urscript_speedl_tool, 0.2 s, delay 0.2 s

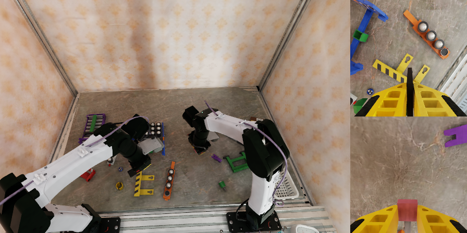R 116 773 425, -1 100 2, 51 3 -86, 19. L -104 673 310, 28 95 10, 56 -8 -83, 6. Camera 833, 1 78 62, 100 -2 0

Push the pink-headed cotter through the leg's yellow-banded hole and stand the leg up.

speedl(in_tool([-0.013, 0.003, -0.012, 0.09, -0.06, -0.28]), a=5) # right
rq_move(255) # right
speedl(in_tool([0.058, 0.066, 0.052, 0.15, 0.24, 0.63]), a=5) # left
rq_move(255) # left
